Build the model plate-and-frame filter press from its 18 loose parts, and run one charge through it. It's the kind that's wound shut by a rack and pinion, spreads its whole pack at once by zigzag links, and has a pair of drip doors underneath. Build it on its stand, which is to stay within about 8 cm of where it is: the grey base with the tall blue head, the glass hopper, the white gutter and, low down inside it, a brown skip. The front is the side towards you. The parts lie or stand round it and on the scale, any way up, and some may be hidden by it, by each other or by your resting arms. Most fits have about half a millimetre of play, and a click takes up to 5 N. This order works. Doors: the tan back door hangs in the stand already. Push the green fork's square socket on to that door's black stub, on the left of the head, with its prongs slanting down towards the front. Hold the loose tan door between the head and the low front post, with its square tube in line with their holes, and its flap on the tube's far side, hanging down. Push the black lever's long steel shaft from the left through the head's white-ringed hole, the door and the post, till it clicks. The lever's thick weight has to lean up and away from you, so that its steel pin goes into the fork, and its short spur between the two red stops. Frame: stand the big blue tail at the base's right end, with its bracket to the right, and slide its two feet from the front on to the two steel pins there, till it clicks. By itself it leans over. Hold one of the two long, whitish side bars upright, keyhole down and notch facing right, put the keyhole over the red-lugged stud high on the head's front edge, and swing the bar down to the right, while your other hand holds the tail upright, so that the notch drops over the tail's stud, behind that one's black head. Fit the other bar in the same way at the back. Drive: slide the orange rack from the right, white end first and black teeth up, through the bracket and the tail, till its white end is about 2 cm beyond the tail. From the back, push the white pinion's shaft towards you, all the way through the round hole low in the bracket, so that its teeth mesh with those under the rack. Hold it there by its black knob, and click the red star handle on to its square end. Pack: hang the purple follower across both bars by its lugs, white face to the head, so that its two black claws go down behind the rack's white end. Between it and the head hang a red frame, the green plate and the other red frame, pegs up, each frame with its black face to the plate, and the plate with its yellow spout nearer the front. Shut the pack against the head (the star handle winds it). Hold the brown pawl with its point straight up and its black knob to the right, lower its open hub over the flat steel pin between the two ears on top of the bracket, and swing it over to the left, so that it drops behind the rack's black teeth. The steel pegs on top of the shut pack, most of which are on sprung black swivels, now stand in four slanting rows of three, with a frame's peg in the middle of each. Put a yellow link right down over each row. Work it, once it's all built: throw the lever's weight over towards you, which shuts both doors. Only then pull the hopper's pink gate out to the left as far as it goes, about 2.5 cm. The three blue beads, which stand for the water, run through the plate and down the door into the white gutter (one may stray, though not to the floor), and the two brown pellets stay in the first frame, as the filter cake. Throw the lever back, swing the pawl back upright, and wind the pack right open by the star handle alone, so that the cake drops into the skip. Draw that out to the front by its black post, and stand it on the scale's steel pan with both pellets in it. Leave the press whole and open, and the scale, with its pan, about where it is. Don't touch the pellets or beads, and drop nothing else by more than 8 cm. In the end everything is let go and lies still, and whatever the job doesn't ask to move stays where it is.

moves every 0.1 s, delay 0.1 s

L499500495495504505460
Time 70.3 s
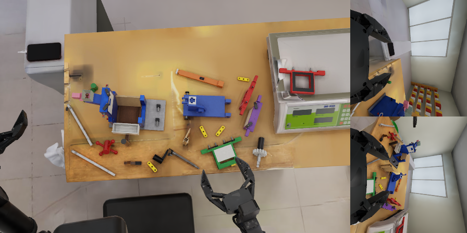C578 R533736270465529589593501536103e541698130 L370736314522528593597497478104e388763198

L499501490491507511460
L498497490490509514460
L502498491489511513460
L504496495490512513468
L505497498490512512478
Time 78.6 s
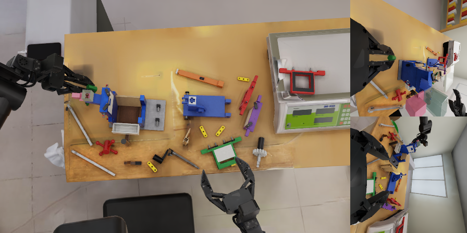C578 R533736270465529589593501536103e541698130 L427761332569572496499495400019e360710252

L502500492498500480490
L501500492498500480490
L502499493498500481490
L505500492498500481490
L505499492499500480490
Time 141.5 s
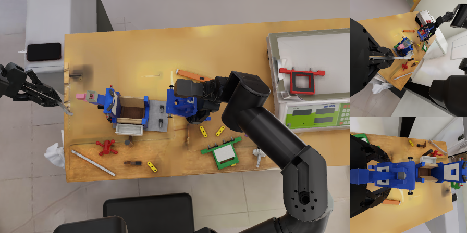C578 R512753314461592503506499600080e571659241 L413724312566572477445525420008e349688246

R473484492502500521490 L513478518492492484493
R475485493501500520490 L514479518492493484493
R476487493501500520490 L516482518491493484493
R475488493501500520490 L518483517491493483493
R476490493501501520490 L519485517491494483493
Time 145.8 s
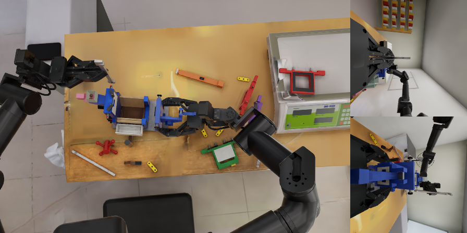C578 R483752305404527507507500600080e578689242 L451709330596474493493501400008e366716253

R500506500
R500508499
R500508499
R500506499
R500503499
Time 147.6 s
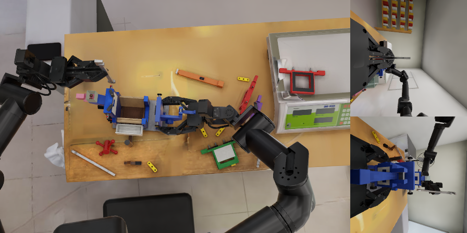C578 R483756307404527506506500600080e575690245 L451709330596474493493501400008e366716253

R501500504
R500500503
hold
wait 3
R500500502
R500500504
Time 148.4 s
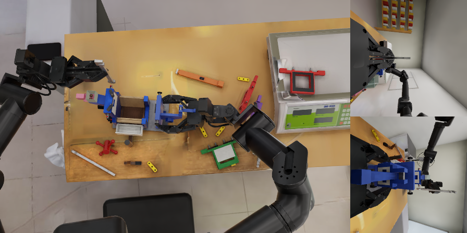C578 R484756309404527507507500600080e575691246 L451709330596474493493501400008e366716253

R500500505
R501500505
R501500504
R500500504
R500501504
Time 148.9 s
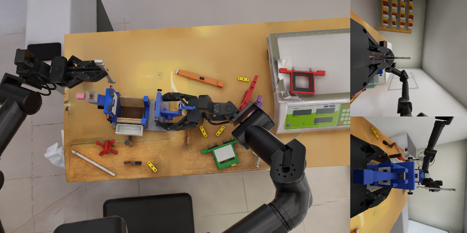C578 R484756311404527507507500600080e574691247 L451709330596474493493501400008e366716253

R500501503
R500500502
R501500502
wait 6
R502500501
R503500500
R503500500
R502500500
R502500500
R502500500
R502500500
R502500500
hold
hold
hold
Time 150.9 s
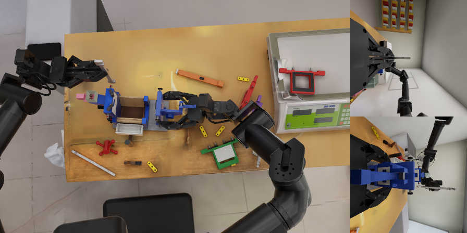C578 R484756312404527507507500600080e573691248 L451709330596474493493501400008e366716253

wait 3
L499500498
L499500497
L498501497499499500493
L498502498
L498503498
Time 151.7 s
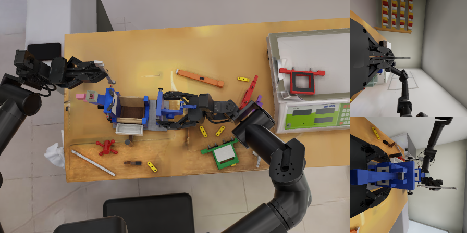C578 R484756312404527507507500600080e574691248 L451709329596474493493501400008e365716252

L499502500
L499502500
L499502501
L499502501
L499502501
L499502500
L499502500
L499502500
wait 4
L500502500
L500501499
L500501497
L500500496
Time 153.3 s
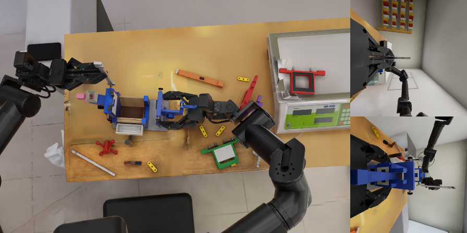C578 R484756312404527507507500600080e574691248 L451709328596474494493500400008e364717251

L500501496
L500501496
L500501496
L499501496
L499501496
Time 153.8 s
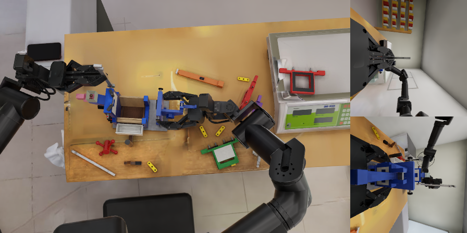C578 R484756312404527507507500600080e574691248 L450709327596474494493500400008e362717250

L500501498
hold
hold
hold
L500501498
L500501497
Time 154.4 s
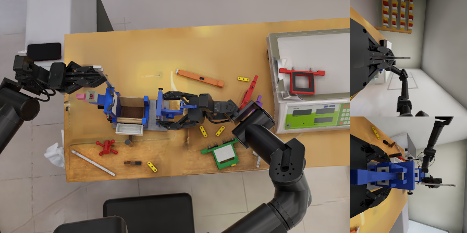C578 R484756312404527507507500600080e574691248 L450709326596474494493500400008e361717250

L499501496
L499501495
L502501497500500503493
L505501499500500506493
L510501499501500512493
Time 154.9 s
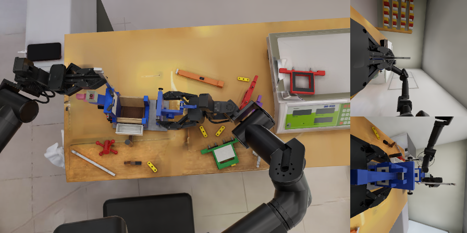C578 R484756312404527507507500600080e574691248 L451709324597476494494500400008e359716249

L514502499502500517493
L516503498502500519493
L515504498502500520493
L515505498502501520493
L514506498502501519493
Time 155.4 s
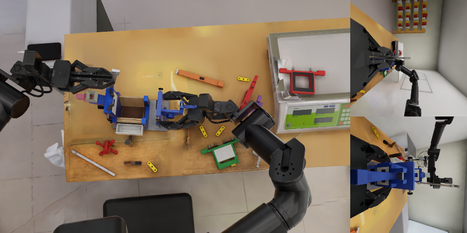C578 R484756312404527507507500600080e574691248 L458711324600505494494500400008e356705250

L514507499502500519493e504479507
L514508499502500520493
L513508499501500520493
L512509499501500519493
L511510499502501519493
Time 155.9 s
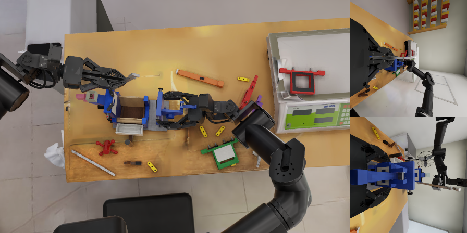C578 R484756312404527507507500600080e574691248 L465715324592538495494500400008e359693255

L511511499502501520493
L511512499502500520493
L510512499502500519493e524480511
L509513499502500519493e527481511
L508513500501500519493
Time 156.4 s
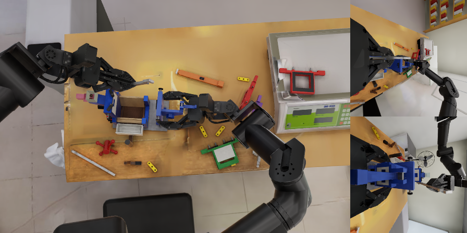C578 R484756312404527507507500600080e574691248 L470721323575566496494500400008e369681260

L505508500501501512493
L504508500501500511493
L503509500501500512493
L503509499501500512493
L502505500500500507493
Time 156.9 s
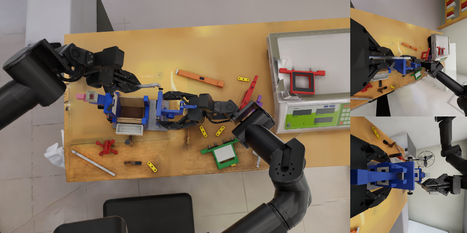C578 R484756312404527507507500600080e574691248 L472725323559580497494500400008e379675263

L501504500500500507493
L501506500501500508493
L502507500501500509493
L502507500501500509493
L501505500501500507493
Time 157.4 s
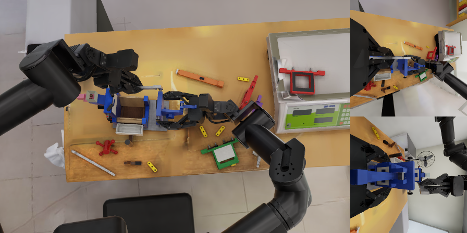C578 R484756312404527507507500600080e574691248 L473729323547588497494500400008e386670264

L500502500500500503493
hold
hold
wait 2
L501501500500500502493
L502502500501500503493
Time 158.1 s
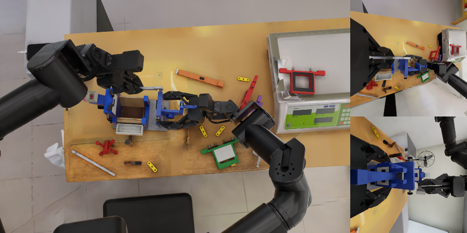C578 R484756312404527507507500600080e574691248 L474730323543590497494500400008e390669264

L502502500501500504493
L501502500501500504493
L501502500500501504493
L501502500500501504493
hold
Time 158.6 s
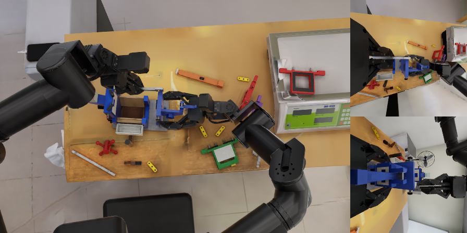C578 R484756312404527507507500600080e574691248 L474732323537593498494500400008e394668265

hold
hold
hold
L501501500501500502493
L501503500501500504493
L501504500501500506493
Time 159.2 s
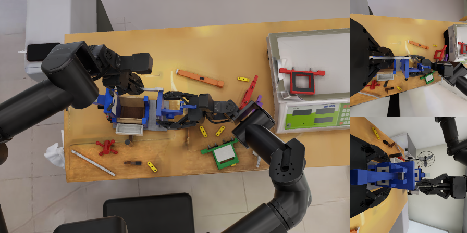C578 R484756312404527507507500600080e574691248 L474732323534594498494500400008e396667265

L501504500500500506493
L501504500500500506493
L501505500501500505493
L501504499501500503493
L501503499
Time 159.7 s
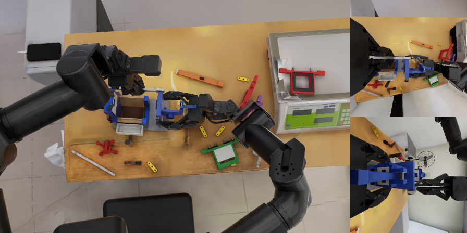C578 R484756312404527507507500600080e574691248 L474734323525597499494501400008e402666264

L500502499
hold
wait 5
R500500500500500500514 L501501499500500500514
R500500500500500500514 L501500500500500500514
R500500500500500500513 L500500500500500500512
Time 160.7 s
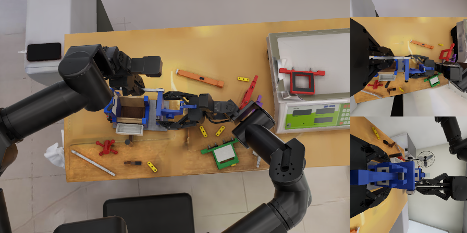C578 R484756312404527507507500600083e574691248 L474734323524597500494501400013e402665264

R499501498500499500507 L500499500500500500505
R499501498
R499502498
R498502498
R498502498
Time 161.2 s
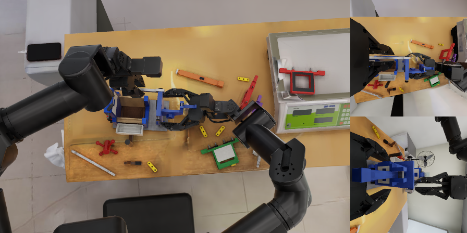C578 R485755313404526507507500600092e574691247 L474734323524597499494501400020e402665264

R498501498
R498501497
R498501497
R499501498
R499501498
R499501498
R499501498
R510498497 L497488500
R521495496 L494476500
R523500499498499495500 L489479489503503503500
R517507499497498490500 L487488475504505506500
R512507499497497489500 L486493466504507507500
R507503499498498493500 L491494480503505504500e484496497
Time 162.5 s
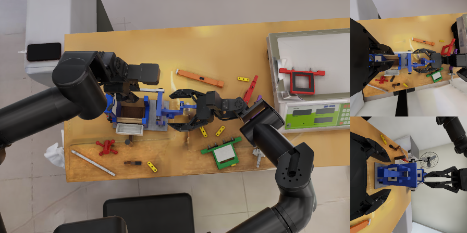C578 R493756312406535504505502600092e576688245 L470728316519598501489503401020e398660262

R508504501498497493460 L489500481502504503500e482502499
R512508501497497490460 L485508473501504503500
R515508503498497488460 L482510467502505504500
R510504502499498493465 L487505479502503502500
R510504504498498493479 L487506480501503502500
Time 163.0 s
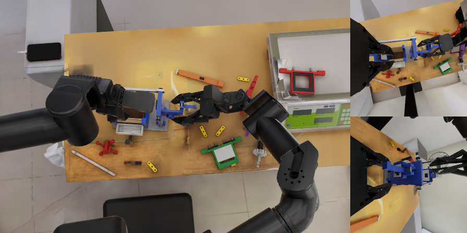C578 R498759312413549498501506600052e575683245 L464729303512599504481506402020e389658260

R514508504497498490488 L482510476501503503500
R517507508498498488495 L480512471501504503500
R511505505499498492500 L487508481500503502500
R512504506499499492500 L486509481500503501500
R516507508497499489500 L482513476500503502500
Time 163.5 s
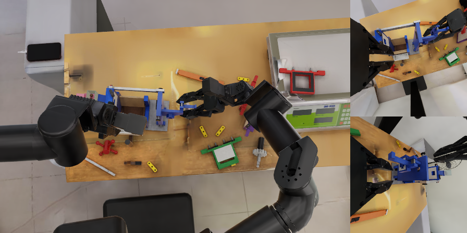C578 R505762315421561495500509600036e573680248 L456733292508600505475507403020e381658258

R518506511498499488500 L479516472500504503500
R512504508499499492500 L486512481500503502500
R513504508498500491500 L486513481500502501500
R517505510498500489500 L482516478500503502500
R518503513499499488500 L479519473499504502500e483502493
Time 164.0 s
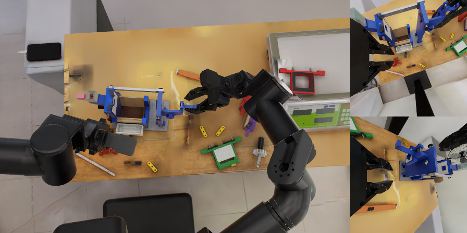C578 R512765320433574492501512599036e569676251 L448740282504600506470507405020e374660256

R513503509499500492500 L485513482
R512502510499500491500 L484513485500503502500
R516503512498501489500 L481518482500504502500
R517502516499501488500 L477522477499505502500
R512502510499501492500 L484516484498503501500e489499493
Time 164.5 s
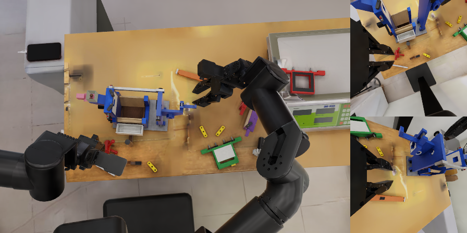C578 R519765326445583491504513599036e564673255 L441747273502600505464506407020e368661254

R511501510499501491500 L484519489498504502500e489499493
R514501513499502489500 L479523492499505502500
R514499516500502488500e486497509 L475528487497506502500
R510500509500501492500 L483519490497504501500
R508499513500503490500 L490519498498503501500
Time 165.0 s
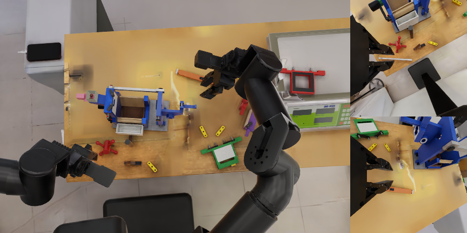C578 R527766333462592492510512599036e557670260 L431758266500600502455502411020e360663250

R514499519500505484500 L495524505499503501500
R509497515500502489500 L495519501
R506495513501503489500 L498508498
R509497514501506486500
R502495511501503490500
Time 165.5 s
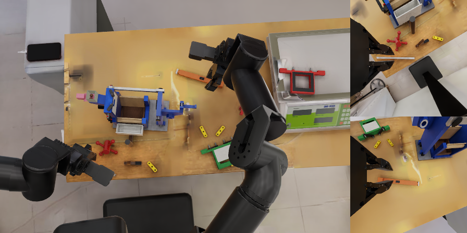C578 R532764341482598495520509598036e549668264 L429765267499600501453500412020e359666250

R501495509502504490500
R501495508502506489500
R495494508501504490500
R498497505501502494500
R500502502501501497500
